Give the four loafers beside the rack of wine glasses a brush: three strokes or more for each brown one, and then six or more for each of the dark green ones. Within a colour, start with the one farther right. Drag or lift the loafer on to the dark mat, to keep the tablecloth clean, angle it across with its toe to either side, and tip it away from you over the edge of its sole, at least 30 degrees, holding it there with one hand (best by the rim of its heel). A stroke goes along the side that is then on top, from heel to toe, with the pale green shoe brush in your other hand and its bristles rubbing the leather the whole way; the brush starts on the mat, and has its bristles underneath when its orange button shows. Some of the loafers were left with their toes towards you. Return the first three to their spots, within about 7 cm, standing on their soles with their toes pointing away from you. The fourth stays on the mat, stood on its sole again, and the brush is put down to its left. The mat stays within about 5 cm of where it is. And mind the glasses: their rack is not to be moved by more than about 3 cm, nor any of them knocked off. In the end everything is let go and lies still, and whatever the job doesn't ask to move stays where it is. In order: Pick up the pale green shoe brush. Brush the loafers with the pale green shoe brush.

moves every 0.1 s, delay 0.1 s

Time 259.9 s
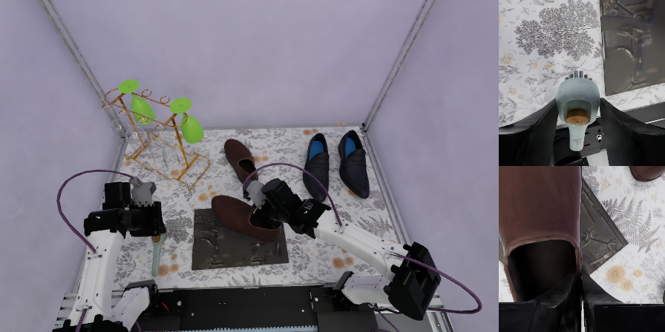C555 R511704344454574548559485579003 L425706330522587544597479493043

R528494534500533499498
R528494534500534499498
R528496537500535499498
R530497539500535499498
R530499542500534498498
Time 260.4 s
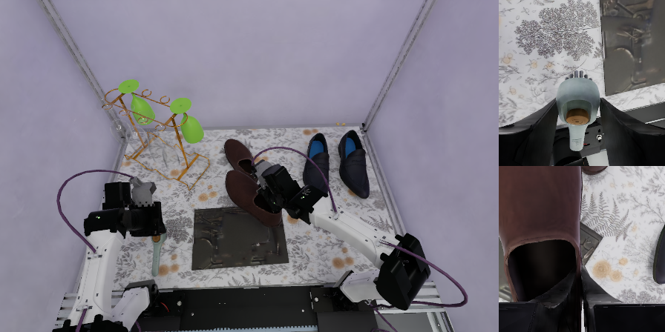C555 R517701357471574560581485557003 L425706330522587544597479493043

R530501543501533498498
R526501533501527498498
R527503532501524498498
R527503534501523498498
R528504540501523498498
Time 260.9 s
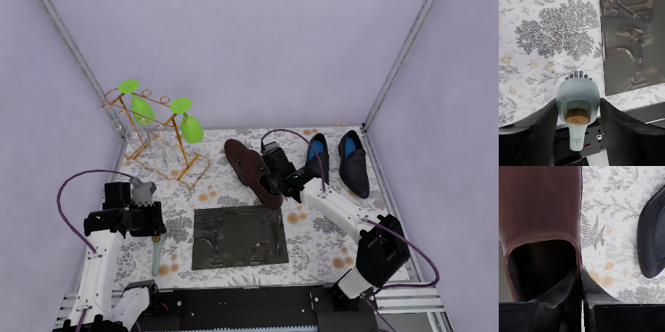C555 R523702374491575566595486529003 L425706330522587544597479493043

R524504531501519497498
R524510527500517497498
R523515526500516497498
R523518531501516497498
R521517527501514497498
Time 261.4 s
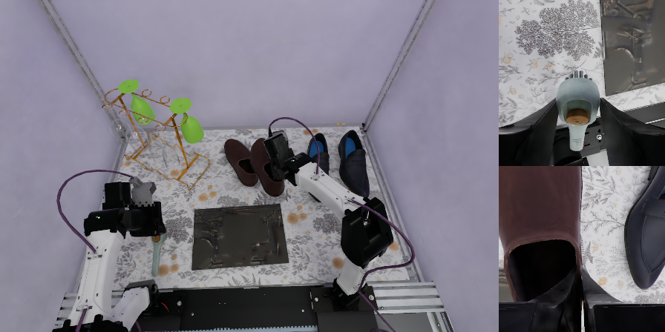C555 R528706387502576565598486513003 L425706330522587544598479493043

R520518522502512497498
R515514518504510498498
R512511517505508498498
R510510516505508498498
R512510513505508498498
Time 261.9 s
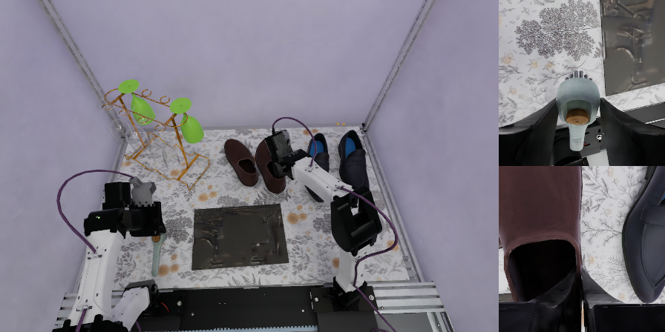C555 R531714393507577564599485507003 L425706330522587544598479493043

R512509511504507498498
R512507510504507498498
R512508508504507497498
R512510506503507497498
R512510506502507497498
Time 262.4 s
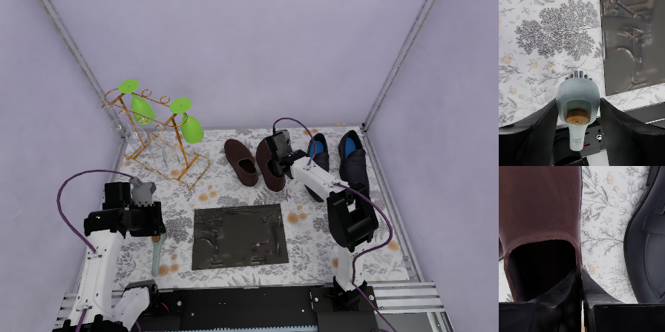C555 R532717396508576565599486505003 L425706330522587544598479493043

R513509504502507497498
R513507503502507497498
R512504502502506497498
R511502501502506497498
R511502500502506497498
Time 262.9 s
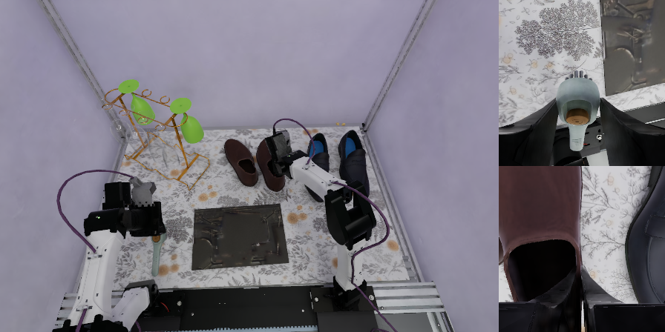C555 R532719397508576565599486504003 L425706330522587544598479493043

R511502500502506497498
R511502500502505497498
R509503499501504497498
R506503498500502498498
R503501498
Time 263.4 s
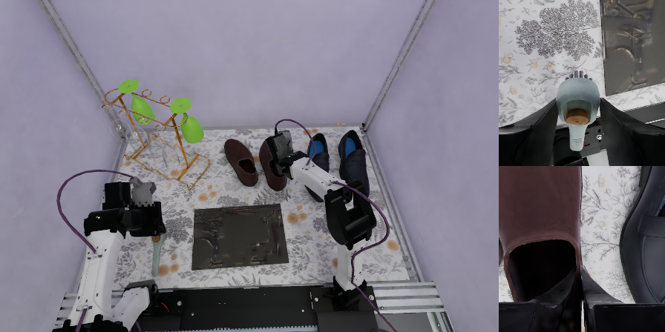C555 R535719398514574566599483499003 L425706330522587544598479493043

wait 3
R499498500
R499498500
R499498500
R499498500
R499498500
hold
R499498500
R500513503498500501498
R502528507496501502498
R502535508496501502498
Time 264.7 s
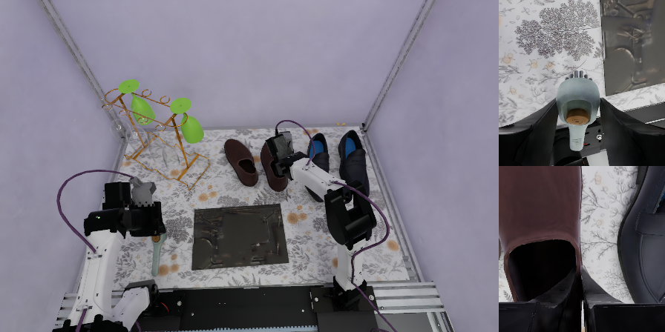C555 R535720398514574566598483498003 L425706330522587544598479493043

R501538506495501502498
R498534502496500502498
R495522500498499502533
R494513501499499502533
R495510501499499502527
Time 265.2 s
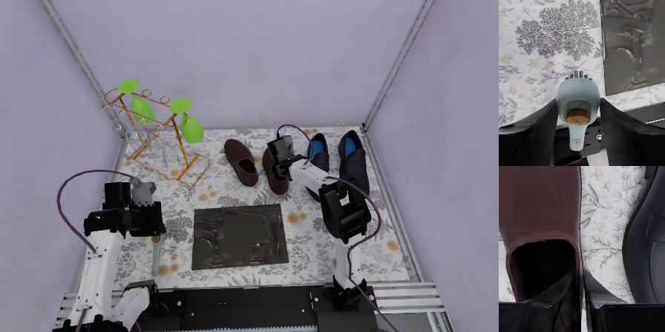C555 R536728401514574565599484497034 L425706330522587544598479493043

R497513495496499501500
R498515492495499500500
R499516491494499500500
R499516491494499499500
R496498485494499499500
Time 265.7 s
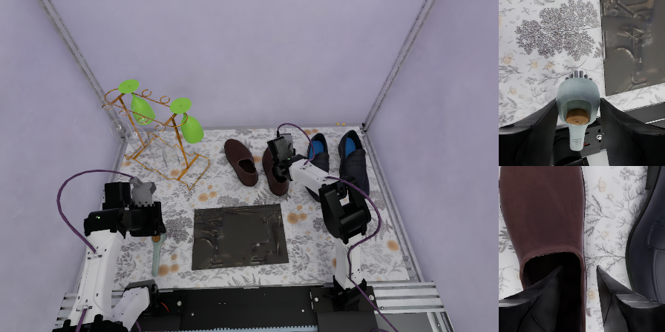C555 R536727402513573567599485496035 L425706330522587544598479493043

R493480478494499499500
R490454473495500499500
R484429472
R484429480
R491443486504499501500
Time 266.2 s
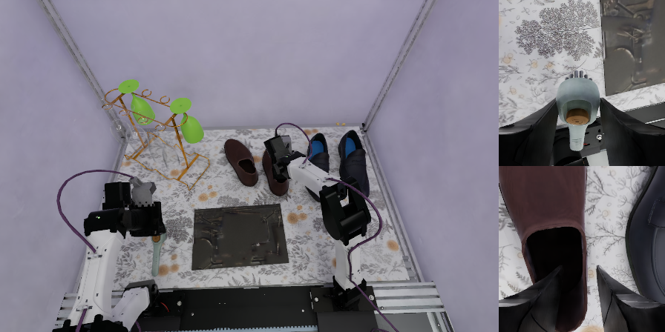C555 R532719395513578561599485498035 L425706330522587544598479493043

R501470489
R505488491499501497500
R503491493
R502490495
R501489497
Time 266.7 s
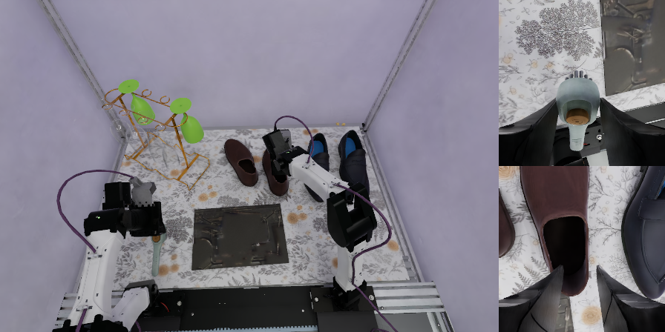C555 R533714393514578561599485498035 L425706330522587544598479493043

R499488500
R498488501503500500500
R498489502503500501500
R499492501
R500495501
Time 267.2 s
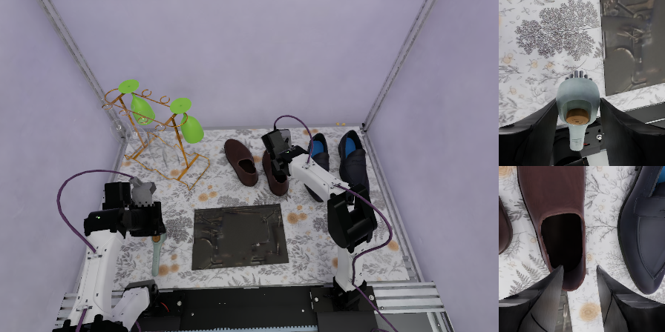C555 R532712392515577562599483497035 L425706330522587544598479493043

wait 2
R499502501
R499502501
R500502501
R499502501
R499502501
R499502501
R500502501
R499502501
R486501508500496500495
R472500515500492500495
R467502517499490500500
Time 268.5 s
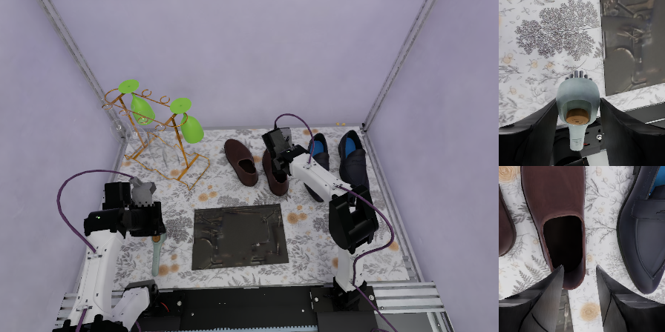C555 R530708395512575565599486497031 L425706330522587544598479493043

R462511515496487497500
R463519511493485495500
R467520510493485495500
R465519510493484495500
R464518510494484495500
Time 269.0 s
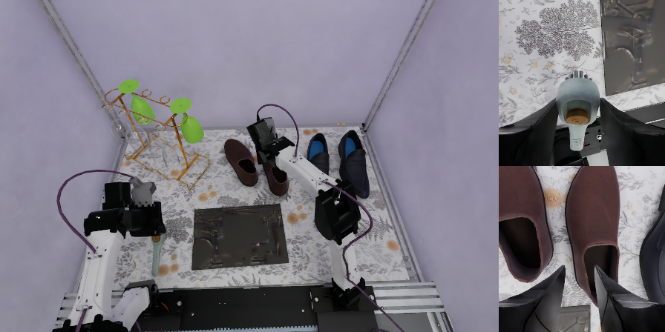C555 R515706403504573568599486509031 L425706330522587544598479493043

R466517510494485495500
R467522508494485495500
R472525504493486494500
R476527503493487494500
R480526502493489495500
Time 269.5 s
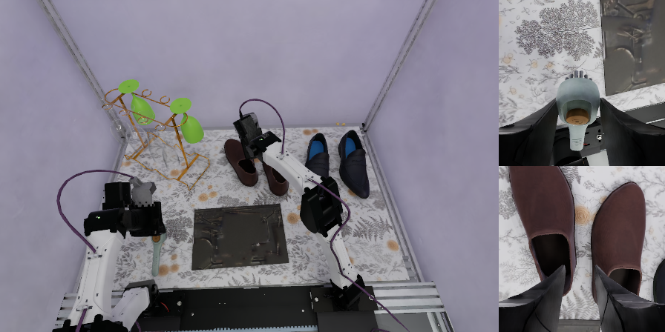C555 R502706409495572569596485522031 L425706330522587544598479493043

R484525500493490495500
R490523498494492495500
R495525496494493496500
R499527494494494496500
R500529495494495496500
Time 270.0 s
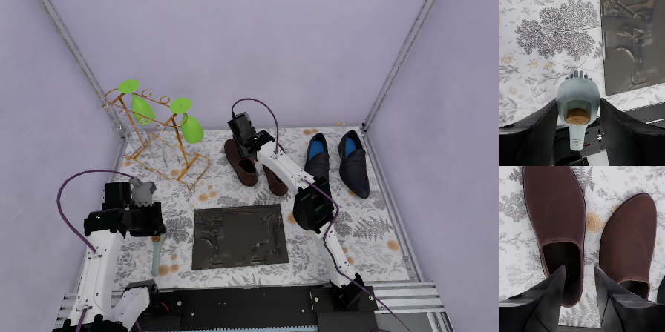C555 R499708411493573568595484527031 L425706330522587544598479493043

R500531496495496497500
R500528498496496498500
R500527499497496498500
R499521499497496498500
R499515500498496499500
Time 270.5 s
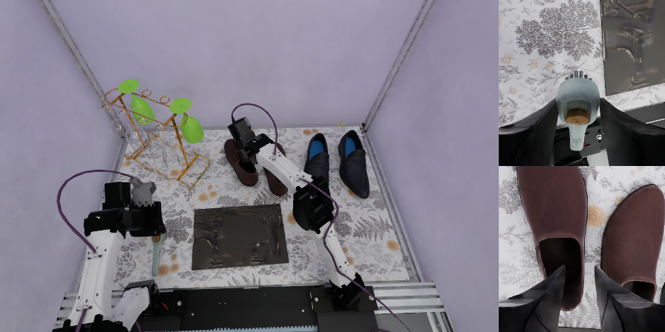C555 R499714409494575565594483528031 L425706330522587544598479493043

R499511501498497499500
R499512500498497499500
R499512500498497499500
R499512500498497499500
R499512500498497499500
R500512499498498499500
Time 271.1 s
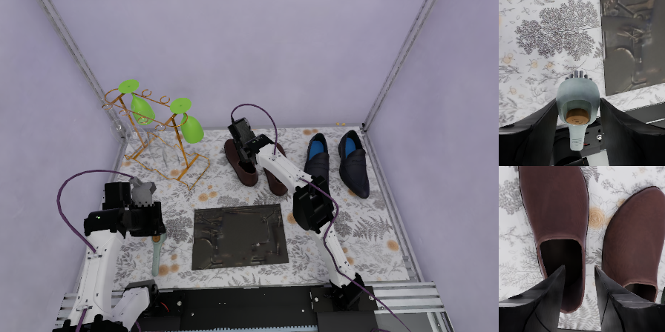C555 R499714410493575566594483529031 L425706330522587544598479493043

R501511499
R502509499
R502505500
R502503501
R501502501
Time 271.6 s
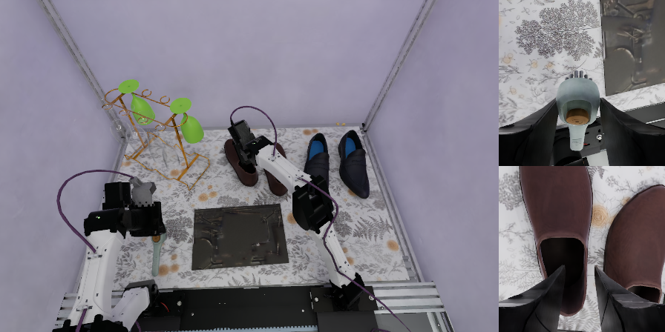C555 R499717409492576564593483532031 L425706330522587544598479493043

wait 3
R501498501
R500498501
R500498500
hold
R500498500
R501498501
R504512502
R508527504500499500500
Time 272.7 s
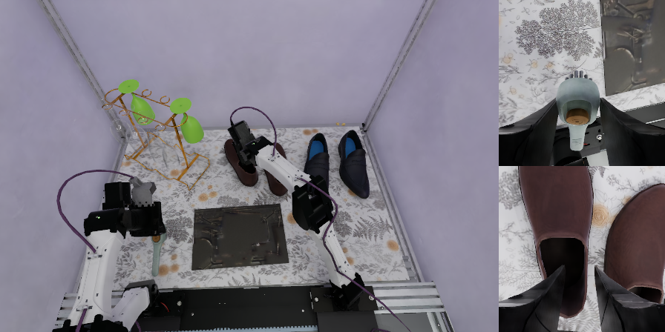C555 R498718409492576564593483532031 L425706330522587544598479493043

R508531503
R509533505
R507528510503499502500
R503521509503499502500
R503520503
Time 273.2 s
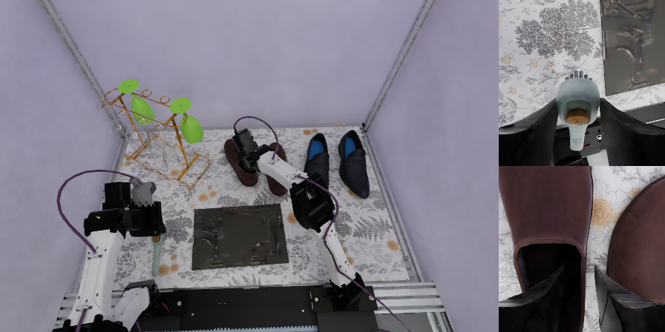C555 R502730411493576565594483531030 L425706330522587544598479493043

R502519498
R502517497498499499470
R502514496497499499470
R501512495497499499481
R501510496497499499495
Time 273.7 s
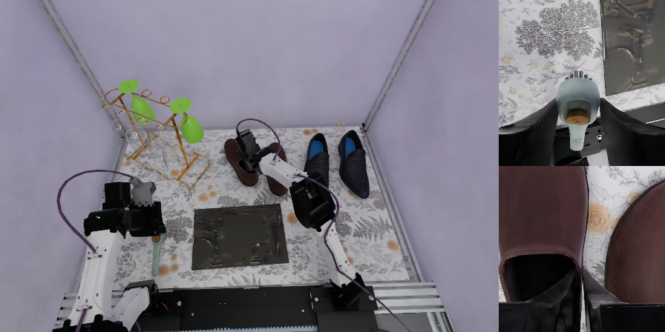C555 R503733412493575566594483531006 L425706330522587544598479493043

R500510495497499499495
R501510496497499499495
R500510496
R501510496
R500496492
R500482488
R500469485
R500456482
R500457482
R499459484
R498461487
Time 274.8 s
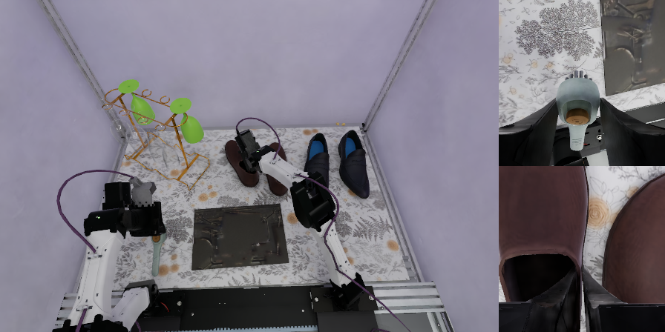C555 R504731410494578563593482532005 L425706330522587544598479493043

R497461489
R496461490
R496461490
R496463492503500502496
R495466498505500503496
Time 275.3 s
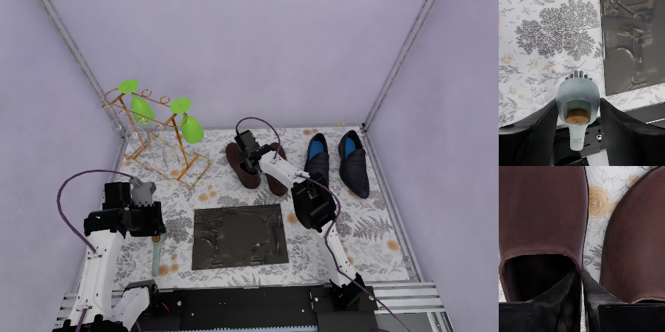C555 R505730406496581559592480534005 L425706330522587544598479493043

R494470506507501505496
R495475513508501505496
R496484513507502504496
R497491513506501503496
R498496510504501502496
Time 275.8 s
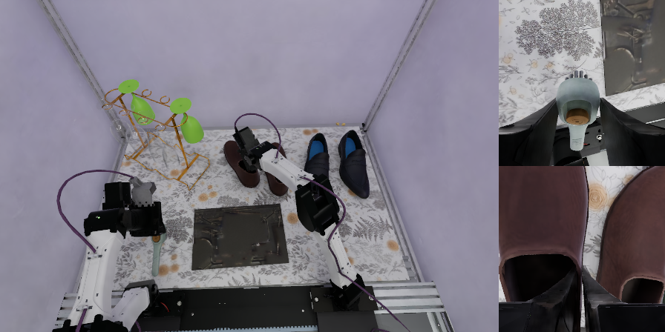C555 R503723405494579561592482534005 L425706330522587544598479493043

R499498509504501502496
R501499506
R502500505
R503502502
R503504499
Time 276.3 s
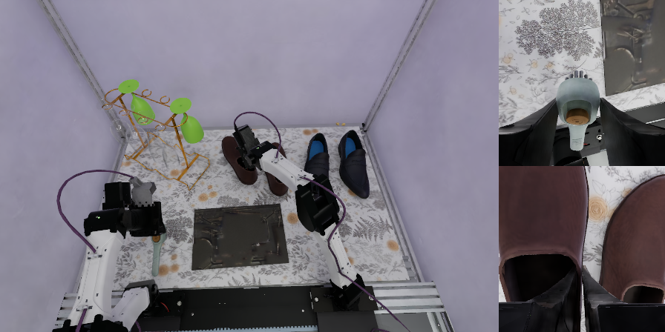C555 R502721408491576564593483533005 L425706330522587544598479493043

R503504498
R503505497
R503504497
R503503498
R502500499
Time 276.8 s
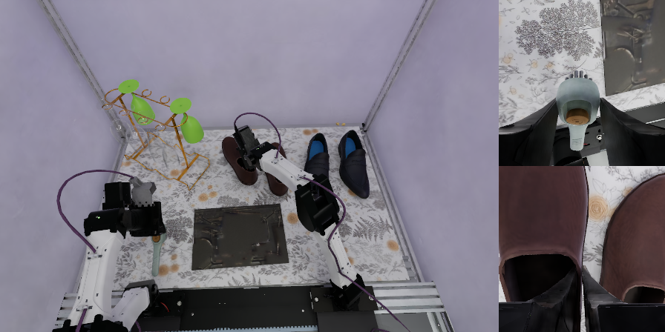C555 R502722407492577564593483533005 L425706330522587544598479493043

hold
hold
R500499484499498499496
R500500469499496500496
R501499457500495500496
R495495467502495501496
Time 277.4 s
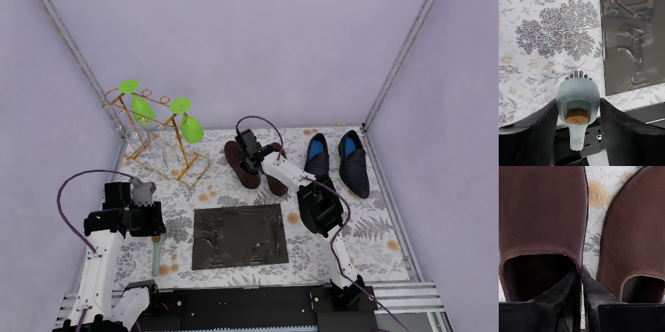C555 R506724402493578562593482533005 L425706330522587544598479493043

R486492469504493503496
R484494469504492503496
R489500460502491502496
R491502466501492501496
R490501467501490501496
